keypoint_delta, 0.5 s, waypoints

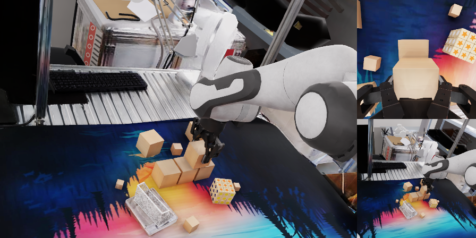R 283 711 858, 1 100 -2, 49 -2 -87, 57. Camera 822, 17 57 80, 96 -29 0

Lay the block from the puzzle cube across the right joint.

R499509502519499467480501537
